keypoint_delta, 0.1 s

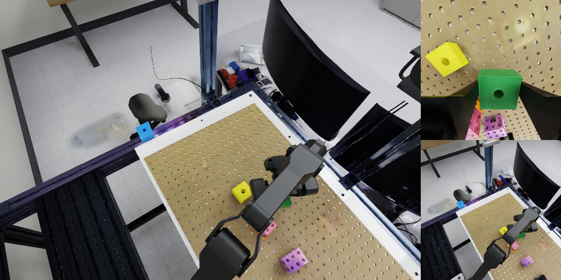R 206 697 217, 0 100 0, 99 0 13, 57. Camera 754, 0 86 51, 100 0 0

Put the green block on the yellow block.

R427485524542501498453500510
